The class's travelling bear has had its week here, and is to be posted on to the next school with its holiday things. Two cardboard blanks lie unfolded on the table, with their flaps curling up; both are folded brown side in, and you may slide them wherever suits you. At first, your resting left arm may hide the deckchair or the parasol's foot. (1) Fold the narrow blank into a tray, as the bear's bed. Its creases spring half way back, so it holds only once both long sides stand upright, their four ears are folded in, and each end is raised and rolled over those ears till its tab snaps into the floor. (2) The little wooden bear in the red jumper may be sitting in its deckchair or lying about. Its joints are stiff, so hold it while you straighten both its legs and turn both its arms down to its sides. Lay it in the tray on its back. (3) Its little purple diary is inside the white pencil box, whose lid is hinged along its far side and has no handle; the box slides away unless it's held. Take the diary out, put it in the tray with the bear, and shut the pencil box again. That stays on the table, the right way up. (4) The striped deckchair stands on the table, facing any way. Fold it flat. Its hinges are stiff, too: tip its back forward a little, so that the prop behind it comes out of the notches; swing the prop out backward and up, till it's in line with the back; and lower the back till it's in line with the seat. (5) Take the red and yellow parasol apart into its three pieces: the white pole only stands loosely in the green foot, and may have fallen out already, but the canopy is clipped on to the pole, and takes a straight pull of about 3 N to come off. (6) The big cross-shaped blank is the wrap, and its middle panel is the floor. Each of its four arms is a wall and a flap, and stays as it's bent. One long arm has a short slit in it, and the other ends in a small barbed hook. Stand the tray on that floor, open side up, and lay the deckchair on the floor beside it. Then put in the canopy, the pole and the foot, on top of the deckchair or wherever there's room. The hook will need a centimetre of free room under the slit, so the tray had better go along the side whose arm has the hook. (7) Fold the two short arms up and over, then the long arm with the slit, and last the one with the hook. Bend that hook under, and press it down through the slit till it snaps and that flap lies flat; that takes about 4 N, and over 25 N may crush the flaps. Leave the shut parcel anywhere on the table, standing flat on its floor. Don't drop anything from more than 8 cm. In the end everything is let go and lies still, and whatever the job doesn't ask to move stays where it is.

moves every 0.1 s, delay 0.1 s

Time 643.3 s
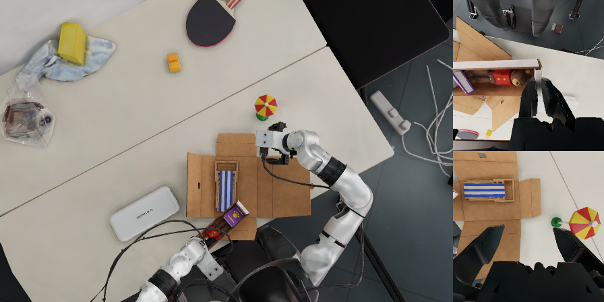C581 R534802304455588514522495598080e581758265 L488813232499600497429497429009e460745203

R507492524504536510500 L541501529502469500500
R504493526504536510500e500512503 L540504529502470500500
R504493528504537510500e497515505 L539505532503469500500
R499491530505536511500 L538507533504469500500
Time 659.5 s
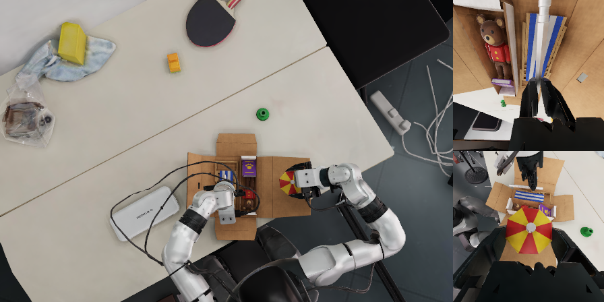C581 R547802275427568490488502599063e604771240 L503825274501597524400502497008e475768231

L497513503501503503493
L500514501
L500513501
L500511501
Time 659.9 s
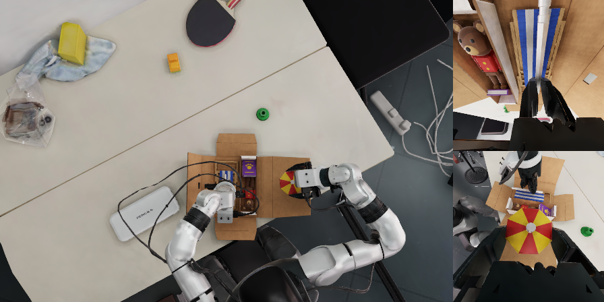C581 R547802275427568490488502599063e604771240 L502830275500597525400500499008e477770232

L500509502
L501509501
L501506501
L501503501
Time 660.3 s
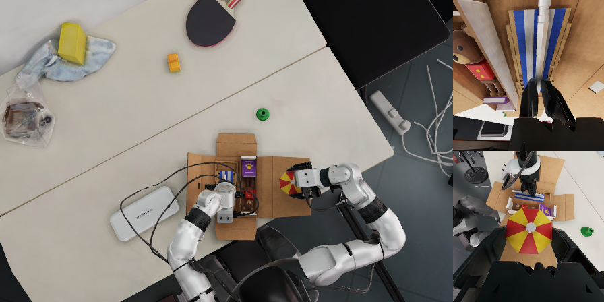C581 R547802275427568490488502599063e604771240 L502833275500597525400500499008e477772232

hold
hold
L501501501500500500514
L501501501500500500511
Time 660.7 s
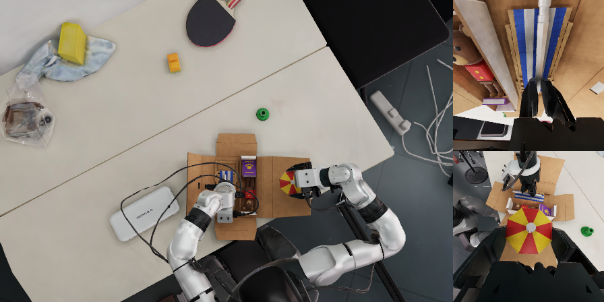C581 R547802275427568490489502599063e604771240 L502833275499597525400500499010e477772232

L501500500500500500508
L502501499
L502501499
hold
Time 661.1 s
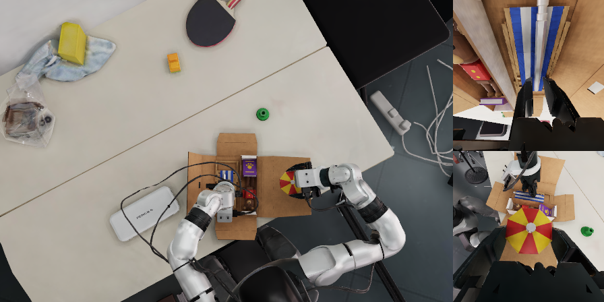C581 R547802275427568490489502599063e604771240 L502833275499597525400499498017e477772232

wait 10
L502500499
hold
hold
L501492499
L501484499
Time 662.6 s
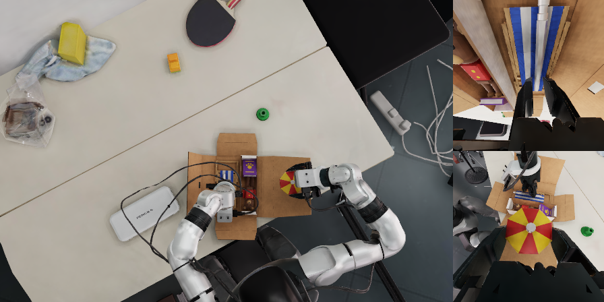C581 R547802275427568490489502599063e604771240 L502833275499597526400499499017e477772232

L501478499
L499474502
L496473493501491492500
L493473484502483484500
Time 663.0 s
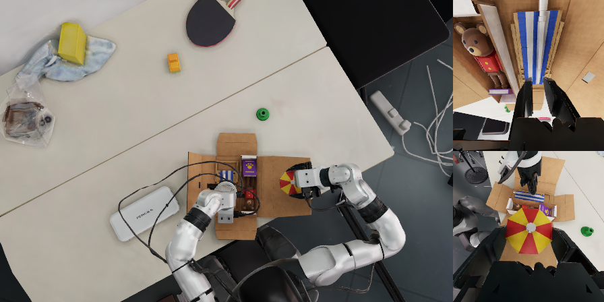C581 R547802275427568490489502599063e604771240 L502826274501597525400501497018e474769229

L494474478502477479500
L500475475502478478500
R484503495500500499490 L500476474503478478500
R468507489501501498490 L499478473503478478500
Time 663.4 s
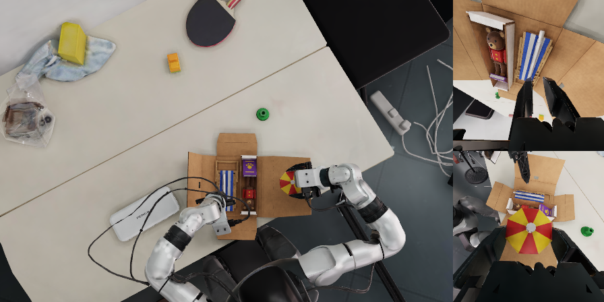C581 R546802275427568491489501599063e604770241 L499821265514595527407522472018e463769219

R457511483499501497490 L499481472504478478500
R457514481498501496490 L498483472504478477500
R458517481497502495490 L498487471504478478505
R460521481496503495490 L498489471504478478505
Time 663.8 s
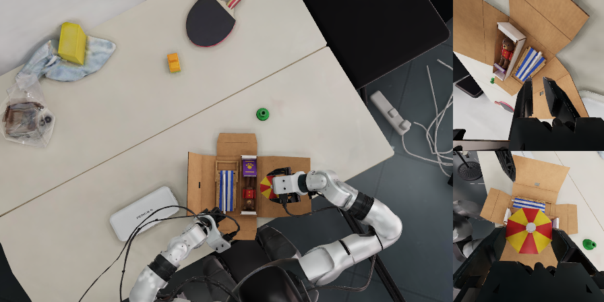C581 R531804271430571494488497599063e600767249 L496817254530589536428545448019e454770201

R464527482494505496490 L498494471504478479500
R467538478491504492490 L497497472504478479500
R477546480493503486490 L498503473504478479500
R475539486497502488490 L498508475503478479500
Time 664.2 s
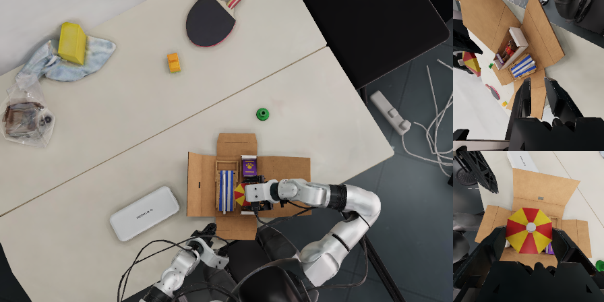C581 R514809265429570494490499600063e588774260 L494817243539578549460562433022e453767183

R474538491499503491490 L499517480502478478500
R472537494501503492490 L498523485502478479500
R484525498502502494490 L497517491501486487500
R495511503503501496490 L497509495501494496500
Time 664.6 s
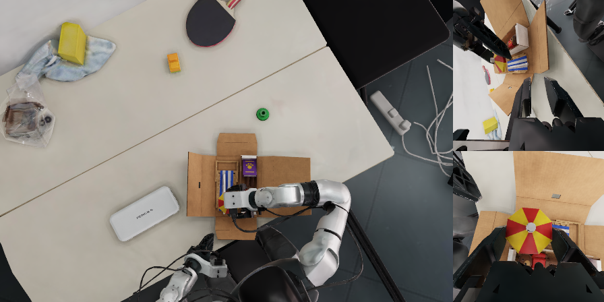C581 R504821261436576493493504600063e575786265 L494823236544565562497570428022e455766175

R501502504 L499502498
R499499502 L500502497
R499498501 L499502496
R498498500 L500502496
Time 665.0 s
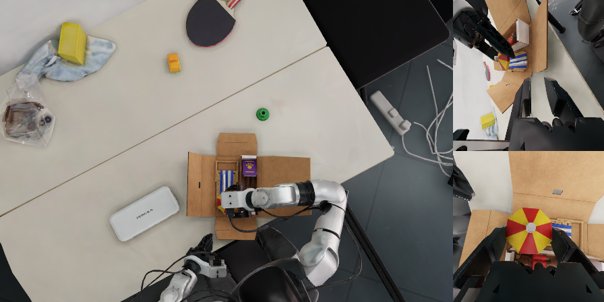C581 R504823261438578494494503600063e573787266 L494824236543563564501571430022e456766175

R499498500 L500501497
hold
hold
hold
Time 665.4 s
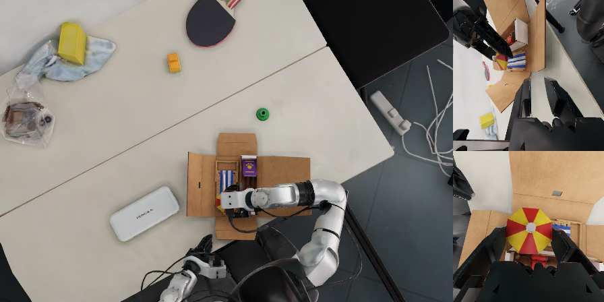C581 R503823261438578495494501600063e572787266 L494824236543564564501571429022e456767175

hold
R499506501 L510504501
R499512502 L519507503
R498510502 L515506504
R498510500 L512505504
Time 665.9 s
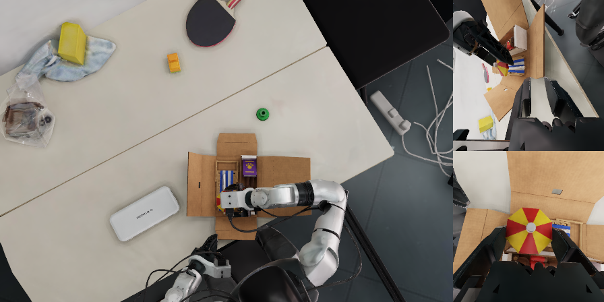C581 R503825262438578496494500600063e573787266 L498825236544564564501570429022e455770176

R498510500 L512505503
R499510500499501501490 L514505503
R499508500 L510504503
R499508499 L506503503
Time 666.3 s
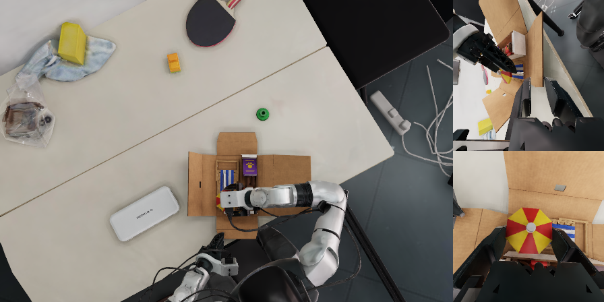C581 R503828263438578496494500600063e573789265 L503827237543564564501570429022e455776178

R498508499 L504502503
R499508499 L503502502
R499508498 L503502503
R500509498 L502502503
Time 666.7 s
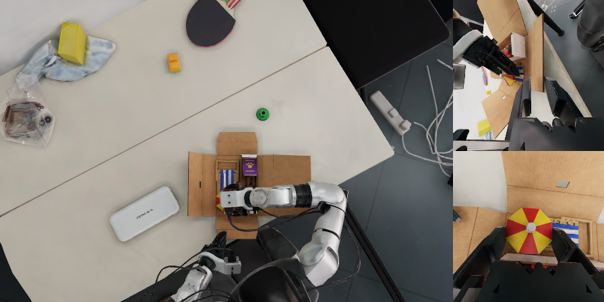C581 R503831263437578496495500600063e573790264 L504828238543564564501570429022e455778179

R499508498 L501503503
R501507498 L500502503
R503506498 L500501502
R503505498
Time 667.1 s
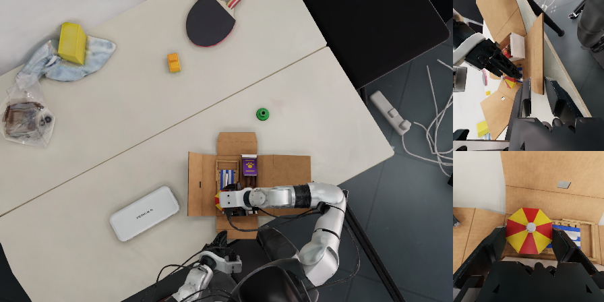C581 R502832263436577497494500600063e573791264 L504829238543564563501570429022e456779180

R503505498
R503505498
R503505498
R503504498
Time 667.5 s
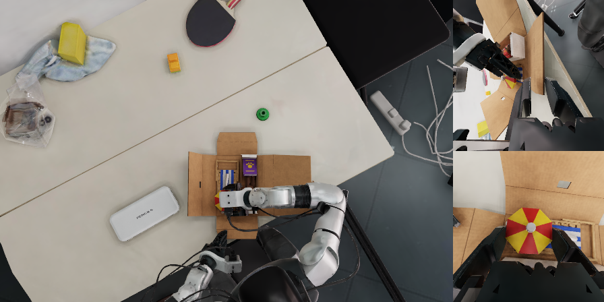C581 R502832263436577497495500600063e573791264 L504829239543564564501570429022e456780180

R503504498
R503503498
R503503498
R503503498
R502503499
R502503499
R502503499
R502503499
R503503498
R502502498
R502502499
R503502499
R503503499499500498514 L500500500500501500478
R503502499499500498512 L500500500500501500478
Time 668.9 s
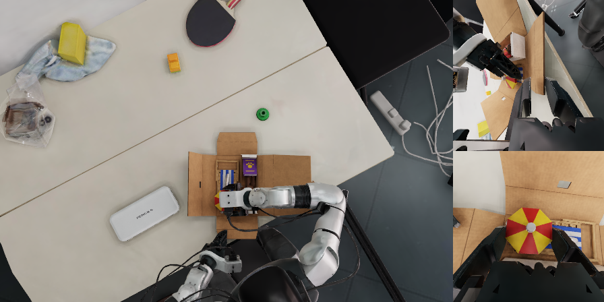C581 R501832262435576496494500600066e573791264 L504829239543564564500570429010e456780180

R503503500500500498507 L501499500500500500491
R502502501
R502502501
R503502501
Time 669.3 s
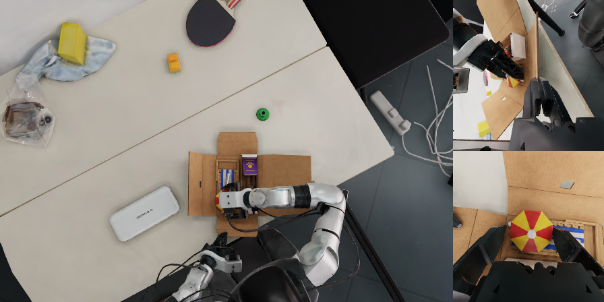C581 R501832262436576496494501600073e573791264 L505829239543564564500570429003e456780180

R503502501
R502502501
R502502501
R503502502
R502501502
R502502501
R503502502
R502501501
R503502501
R503502502
R502502502
R503502502
R503502502
R504492501
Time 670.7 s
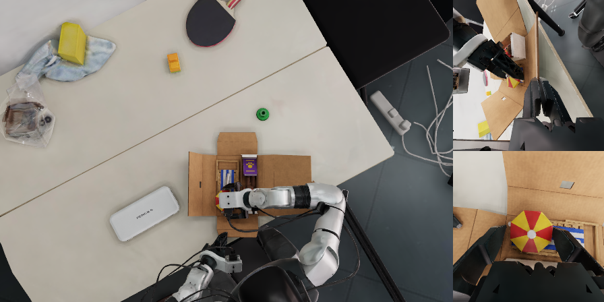C581 R501832262436577495494501600073e573791264 L505829239543564564500570429003e456780180

R506483502
R507475502500501500505
R503468503501501502505
R503457513502509505500
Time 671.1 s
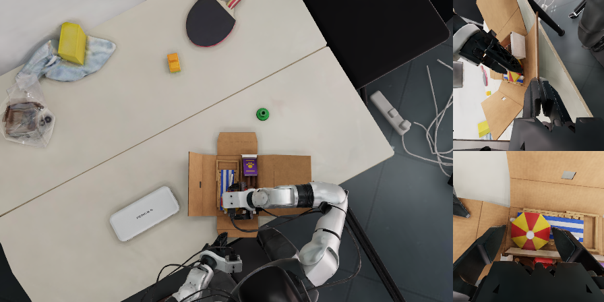C581 R506830261441581494495503600076e574789264 L505829239543564564500570429003e456780180

R509451522503518506500
R514455533502523506492
R516461539501524506492
R515470547502526506490
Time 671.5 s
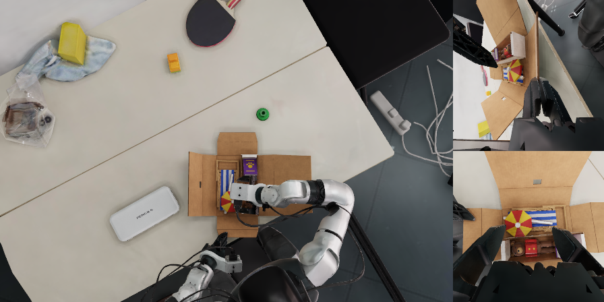C581 R512818269441580508515501599073e578784265 L505829239543564564500570429003e456780180

R514476551502526506494
R512481554503526506493
R513485557503527506495
R514490557504527506492
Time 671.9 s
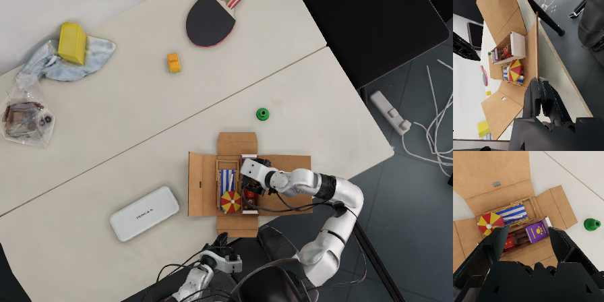C581 R520814287447580527547501588061e582780264 L505829239543564564500570429003e456780180

R515493558504528505494
R516496560505528504492
R515499559505528505495e487510504
R516504557505527504493e485512504
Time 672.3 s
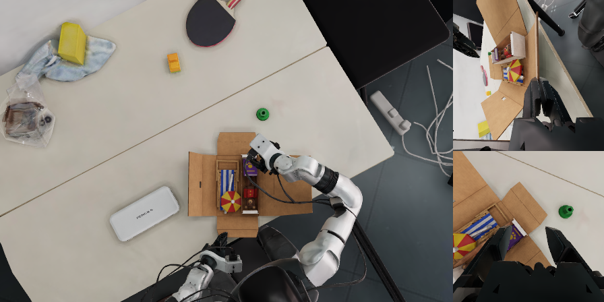C581 R526817302456580541569501572053e581781264 L505829239543564564500570429003e456780180

R517506557506528504494
R519510556507528503492
R518514553507528503494
R512506537506519502500
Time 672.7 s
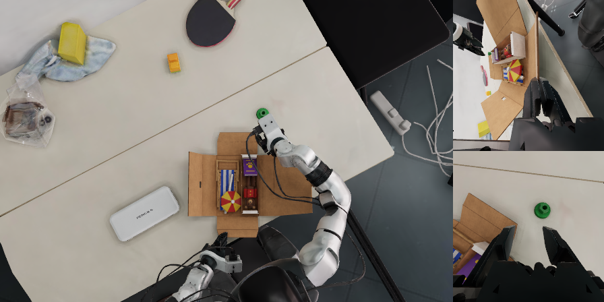C581 R532825318471580553588500547044e576786265 L505829239543564564500570429003e456780180

R505494522506509502500
R499486513506503503500
R495485510506501504500
R496485510505501503500
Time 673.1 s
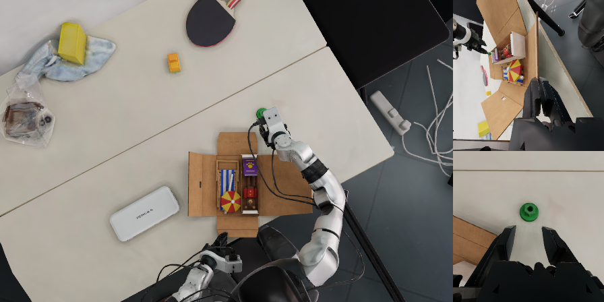C581 R535829323478579557593499537042e573787266 L505829239543564564500570429003e456780180

R496485510505501503500
R497488508504501502500
R499493505503501502500
R499495503
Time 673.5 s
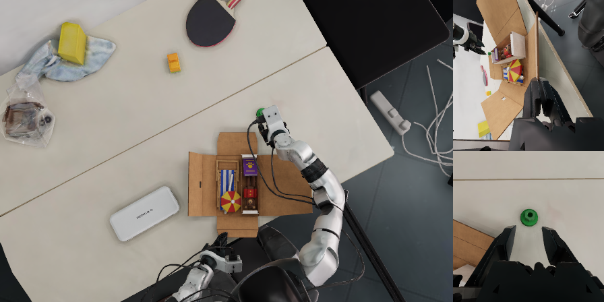C581 R534826325477577559593499537042e572787266 L505829239543564564500570429003e456780180

R499497502
hold
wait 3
R499505504
R497510508
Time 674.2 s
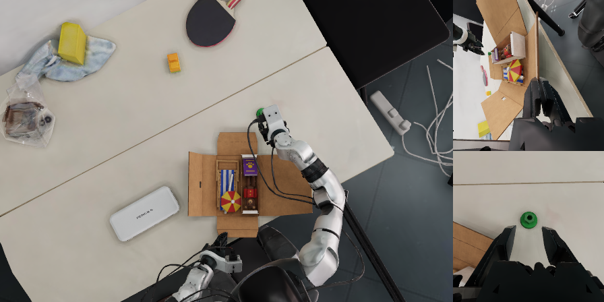C581 R534825326477576561593500536042e572787266 L505829239543564564500570429003e456780180

R496516510
R495518508
R498513505
R498511504
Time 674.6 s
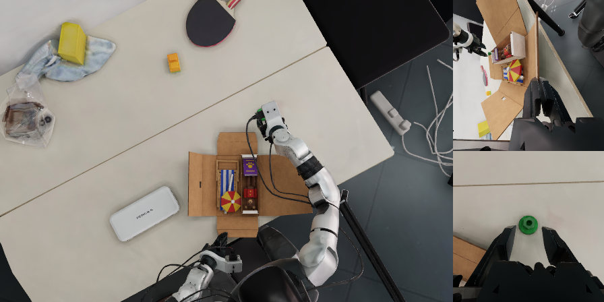C581 R533829329477576561593500536042e569787267 L505829239543564564500570429003e456780180

R496510504
R495509504
R497509504
R497509503
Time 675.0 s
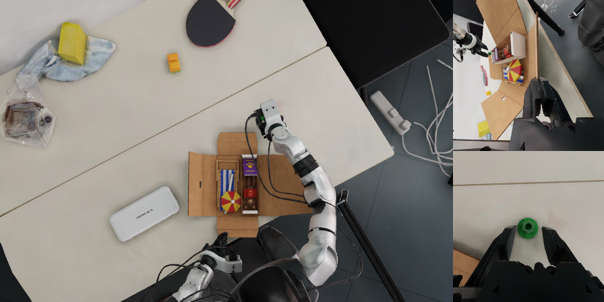C581 R533832331477576561593500535042e565786268 L505829239543564564500570429003e456780180

R496509503
R496508502
R498506501
R498504499
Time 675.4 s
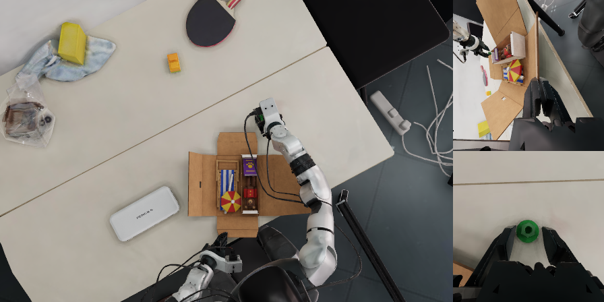C581 R532834333477576561594500535042e563786268 L505829239543564564500570429003e456780180

R497502498
R496502498
R496502498
R496502498
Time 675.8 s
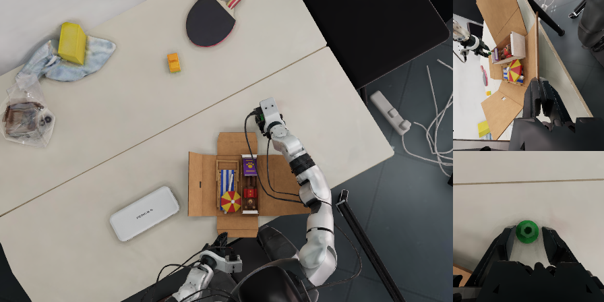C581 R532834333477576561594500535042e563786268 L505829239543564564500570429003e456780180

R498501498
hold
hold
hold
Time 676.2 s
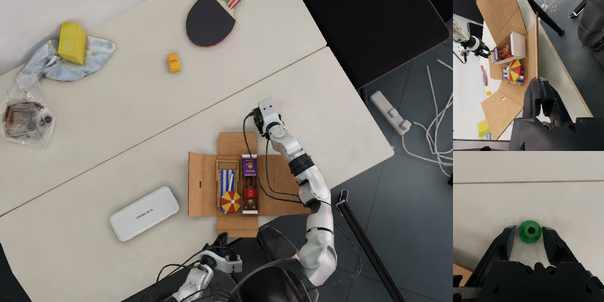C581 R531834332476576561593500537042e562786268 L505829239543564564500570429003e456780180

hold
R501501500499500500468
R501501500499500500468
R502502499499501499481
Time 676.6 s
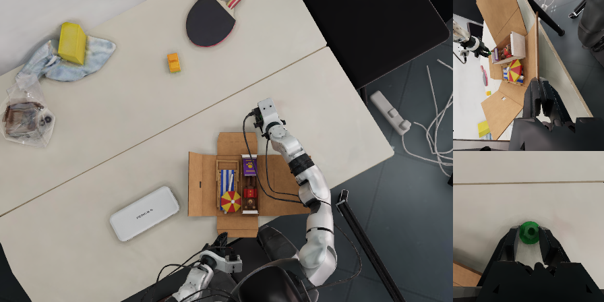C581 R531834333476575561593500536021e562786268 L505829239543564564500570429003e456780180

R501502499499500499490
R501502499499500499490
R501502499500500500490
R500502499
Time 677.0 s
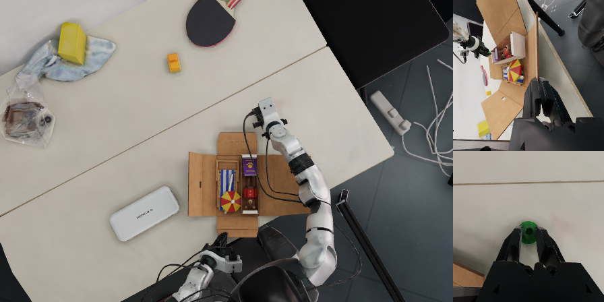C581 R531834333476576561593500536021e562786268 L505829239543564564500570429003e456780180

R500502499
R500502499
R500502499
R500502499
R500502499
R500502499
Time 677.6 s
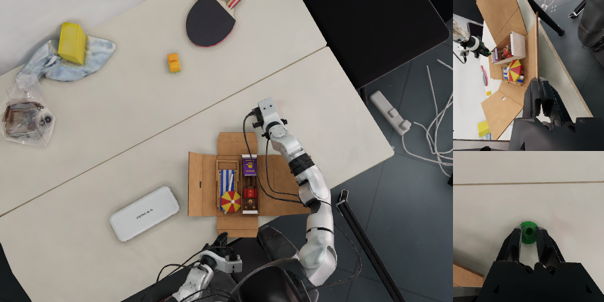C581 R531834333476575561593500536021e562786268 L505829239543564564500570429003e456780180

R500502499
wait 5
R501494497
R501486496
R500479495
R499473498
